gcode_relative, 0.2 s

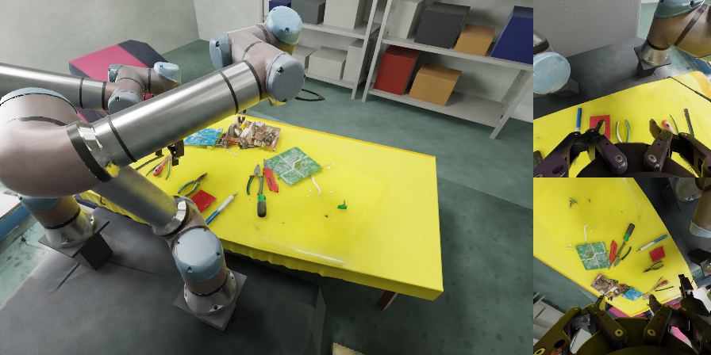R 421 -254 385, 32 38 -87, -76 65 0, 87. L 283 37 183, -30 7 -95, 28 96 -2, 87. Camera -277 -577 823, 67 28 -69, 38 -92 0

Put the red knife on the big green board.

T1 G91 G1 X0.0 Y0.0 Z0.0 A0.0 B0.0 C0.0 S87.6
T2 G91 G1 X4.3 Y33.6 Z32.0 A-0.7 B-2.7 C-0.7 S87.6
